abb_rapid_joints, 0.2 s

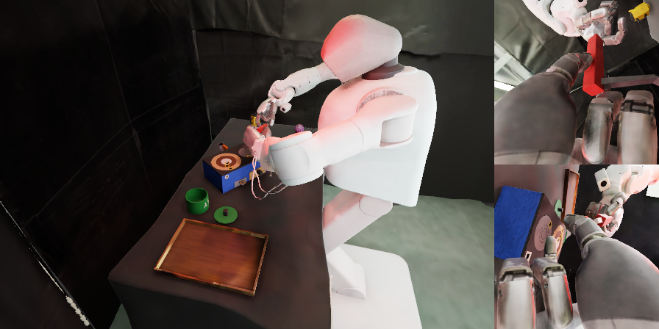R joints 90 -67 -16 90 -38 27 0, 419 -178 178, -39 81 -43, -80 -7 59, 25, tips -44 -78 197, -42 -110 197, -24 -78 95, -3 -79 90, 15 -86 80. L joints 89 -44 -26 107 -28 -32 16, 414 -44 232, -9 -97 -22, 97 -4 -22, 14, tips -43 83 193, -44 106 193, -26 77 97, -6 78 92, 12 85 81. Camera 159 968 784, 24 -78 -58, -95 -30 0
T_ROB_R: MoveAbsJ [89.9,-66.6,-15.6,90.4,-38.5,27.4,0.2], vmax, fine, tool0;
T_ROB_R: g_MoveTo 25.4;
T_ROB_R: Set_thumb [-44.0,-77.6,197.1];
T_ROB_R: Set_index [-41.9,-110.1,196.5];
T_ROB_R: Set_middle [-24.3,-77.8,95.4];
T_ROB_R: Set_ring [-2.8,-79.1,90.1];
T_ROB_R: Set_little [14.7,-86.1,80.1];
T_ROB_L: MoveAbsJ [88.7,-44.1,-26.0,107.0,-28.0,-32.1,15.5], vmax, fine, tool0;
T_ROB_L: g_MoveTo 14.4;
T_ROB_L: Set_thumb [-43.2,82.8,192.7];
T_ROB_L: Set_index [-43.6,106.5,192.7];
T_ROB_L: Set_middle [-26.4,77.3,97.4];
T_ROB_L: Set_ring [-5.6,78.5,91.7];
T_ROB_L: Set_little [12.5,85.1,81.2];

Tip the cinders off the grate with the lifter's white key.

T_ROB_R: g_MoveTo 28.4;
T_ROB_R: Set_thumb [-43.6,-78.3,196.8];
T_ROB_R: Set_index [-41.6,-109.3,196.2];
T_ROB_L: MoveAbsJ [88.8,-44.1,-26.0,107.0,-27.9,-32.0,15.5], vmax, fine, tool0;
T_ROB_L: g_MoveTo 0.0;
T_ROB_L: Set_index [-43.6,106.4,192.7];
